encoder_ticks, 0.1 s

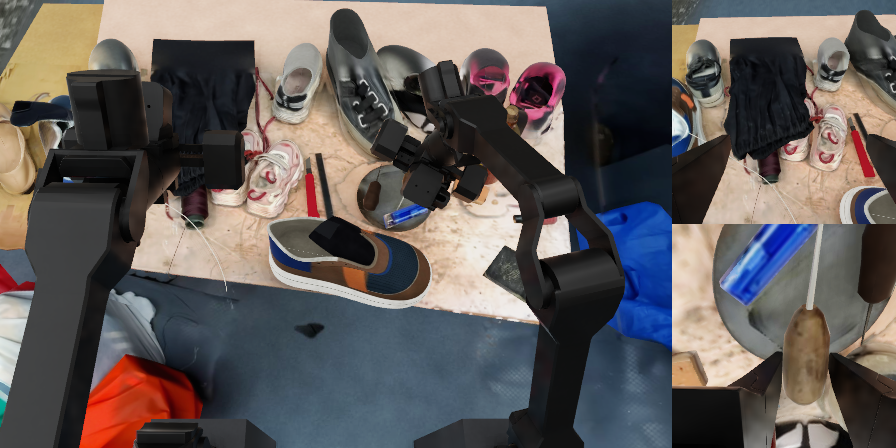R joints 13 123 95 -46 -5 -142, 463 -110 55, 27 15 -95, 37 90 24, 26. L joints 0 70 74 -43 0 1, 355 228 289, 77 0 -64, -2 -100 -2, 85. Camera -11 42 803, 45 -2 -89, 0 -100 2
2194,3444,3131,1530,1991,427,26,2043,2849,2885,1555,2045,2059,85

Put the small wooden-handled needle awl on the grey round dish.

2233,3474,3174,1536,1998,470,21,2043,2849,2885,1555,2045,2059,85
